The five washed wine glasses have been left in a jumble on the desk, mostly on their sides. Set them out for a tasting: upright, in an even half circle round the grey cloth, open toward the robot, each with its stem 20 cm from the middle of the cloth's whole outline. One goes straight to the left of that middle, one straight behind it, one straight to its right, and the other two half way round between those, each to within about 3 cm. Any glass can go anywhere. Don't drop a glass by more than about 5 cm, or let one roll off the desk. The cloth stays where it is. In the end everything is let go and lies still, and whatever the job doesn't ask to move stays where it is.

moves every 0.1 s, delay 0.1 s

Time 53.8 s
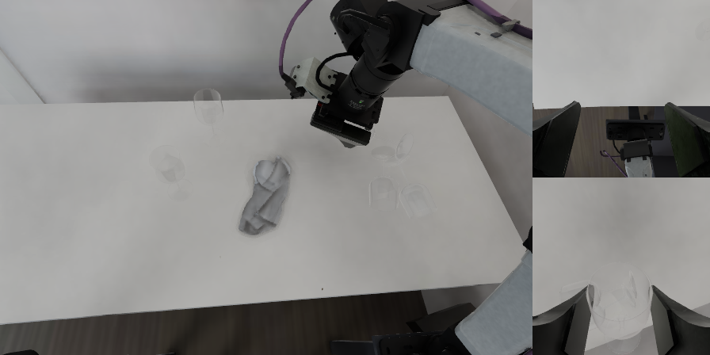C561 R541613337488596526532479592058 L406570302498589546600499506087

R456479534525511525490
R457477535525511527490
R457474537525510528490
R457471537525510529490
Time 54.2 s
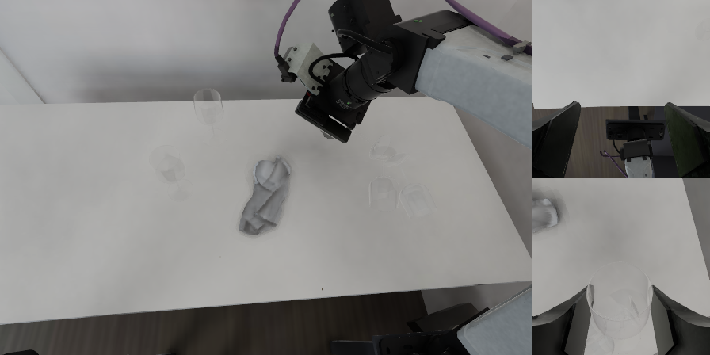C561 R533610342476587543546471584058 L406570302498589546600499506087

R457467537525509530490
R458465536525508531490
R459462536526507532490
R460459535526506532490
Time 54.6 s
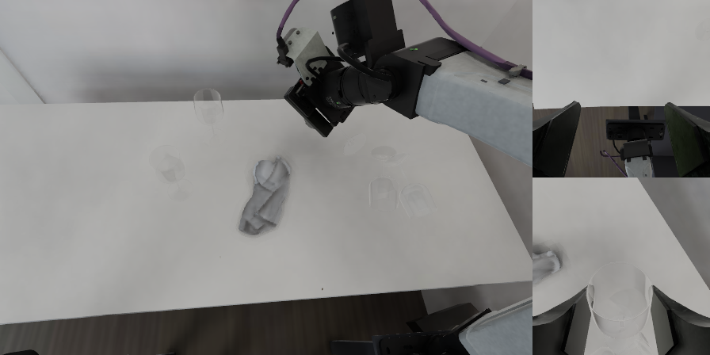C561 R526608347465573559560470574058 L406570302498589546600499506087

R460456534526505533490
R460456534527504534490
R461457535527504535490
R464455532527503536490
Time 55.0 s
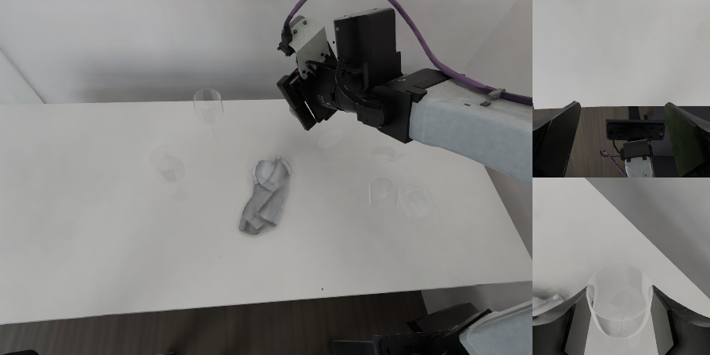C561 R520607353456555571572475565058 L406570302498589546600499506087

R465454531527502536490
R469458527526500535490
R471463524524499533490
R475468519523498532490
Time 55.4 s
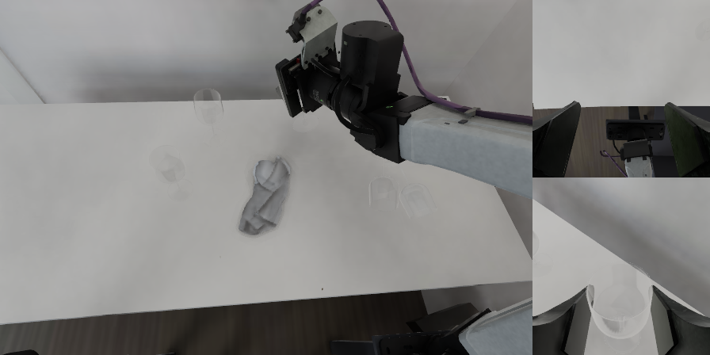C561 R514601359448529580580484558058 L406570302498589546600499506087

R477468517523498532490
R480471515522497530490
R482475513521497528490
R487491509516497520490
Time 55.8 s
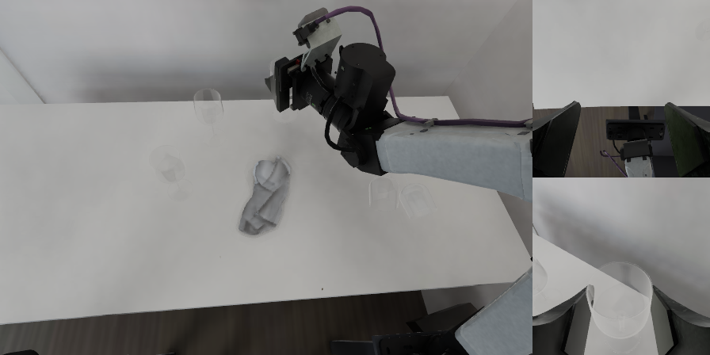C561 R509600364445508583583496556058 L406570302498589546600499506087

R491505506512498513490
R494515503508498508490
R495510502507498506490
R496509501507498506490
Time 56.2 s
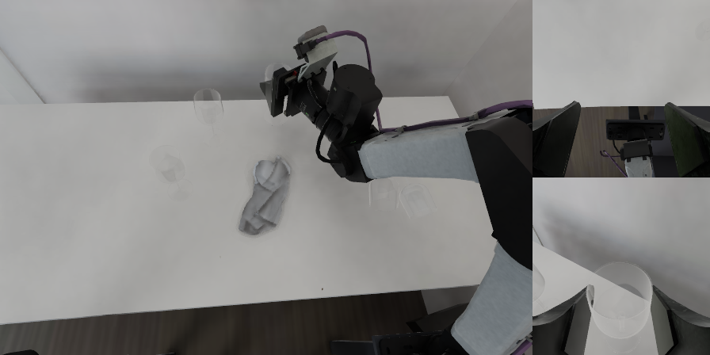C561 R508607365444502583583500556058 L406570302498589546600499506087

R497507501507499506490
R497508500507499506490
R497505500506499505490
R497502500507499506490
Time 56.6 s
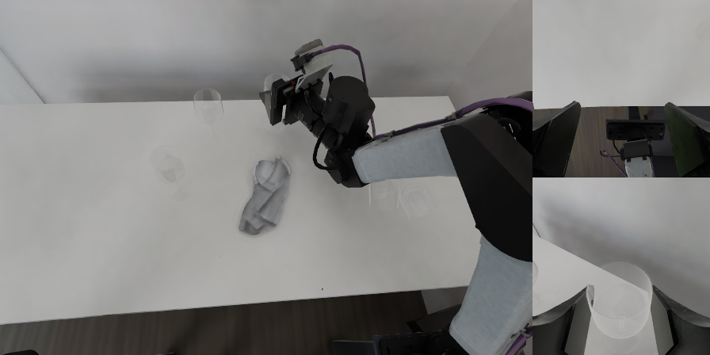C561 R507613365444504583583501556058 L406570302498589546600499506087

R497500501507499506490
R497501500507499505490
R498494503506501505490
R499488507506502505490
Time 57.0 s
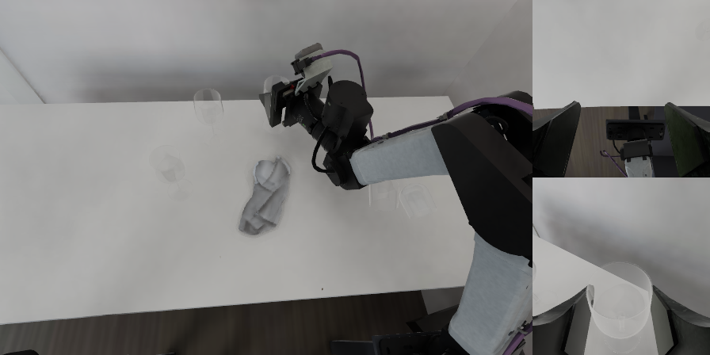C561 R507614366444502583583501556058 L406570302498589546600499506087

R499488506506502505490
R498489506506502505490
R498489506506501505490
R498489506506501505490
R498489506506501505490
R498489506506501505490
R498489506506501505490
R498489506506501504490
R499489504506501504490
R500489503505501503490
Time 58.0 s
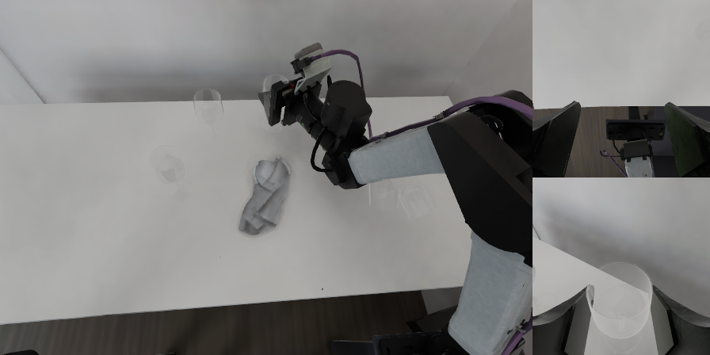C561 R507614366444501583583501556058 L406570302498589546600499506087

R500489502505501503490
R500489502505501503490
R500489502505501503490
R500489502505501503490
R500489502505501503490
R500489502505501503490
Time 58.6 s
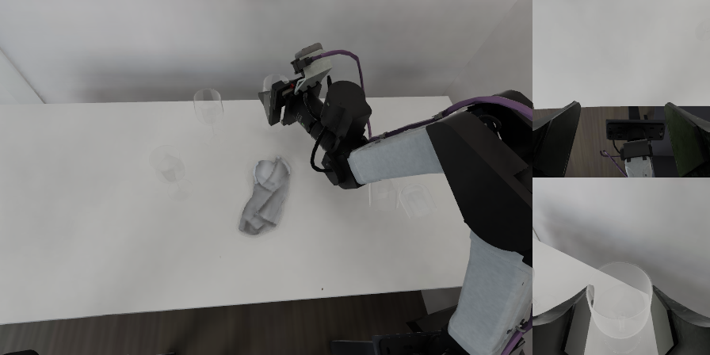C561 R507613367444500583583502556058 L406570302498589546600499506087

R499490501504501502490
R499493501503500502490
R499495500
R499495500
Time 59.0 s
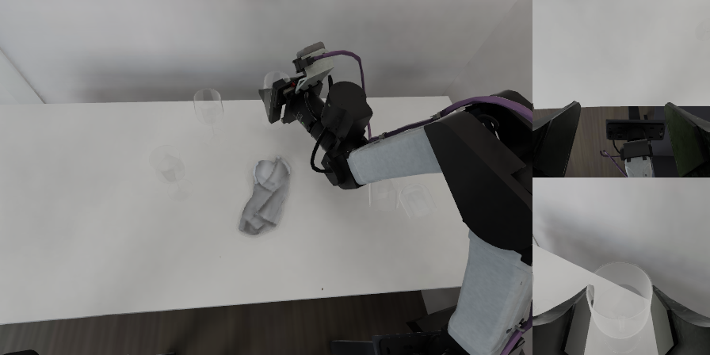C561 R507612367445497584584501555058 L406570302498589546600499506087

R499496500
R499496500
R499496500
R499496500
R499496500
R499497500
R499497499
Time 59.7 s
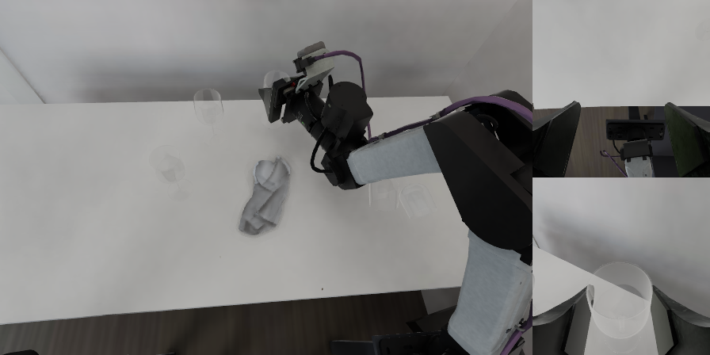C561 R507611367445496584584502555058 L406570302498589546600499506087

R499498499
hold
hold
R499499500500500500530
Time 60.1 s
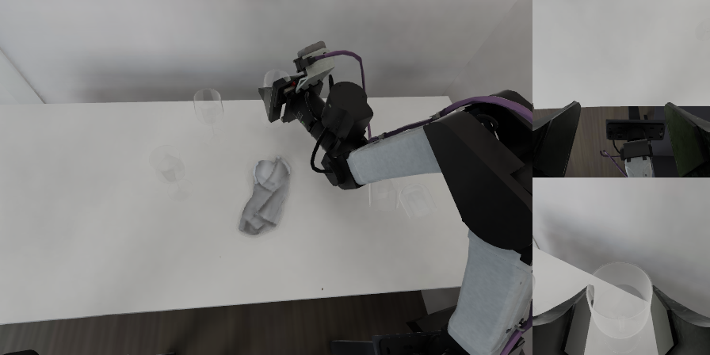C561 R507611367445495584584502555058 L406570302498589546600499506087

R499499500500500499530
R499500499500500499527
hold
R499502499
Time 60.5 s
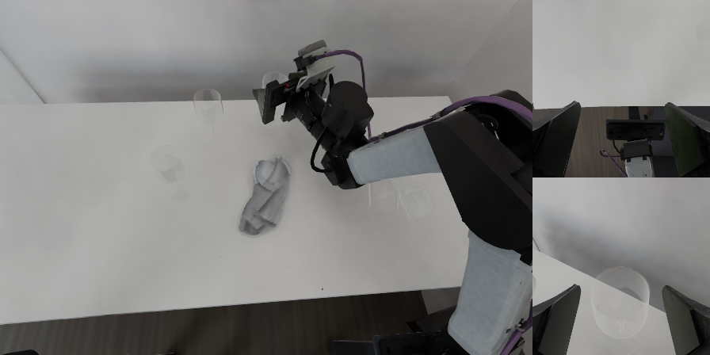C561 R507610367445494584584501555087 L406570302498589546600499506087

R499503499
R499503499
R503505492497499498500
R507507486495498496500
R511502479494498496500
R516495474494497496500
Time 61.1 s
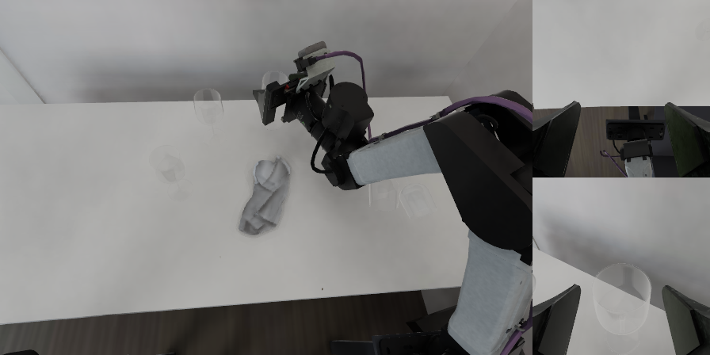C561 R508611366445496584584502555087 L406570302498589546600499506087

R518484469494497496500
R519482466493496495500
R527493463490497490500
R532506461487497485500
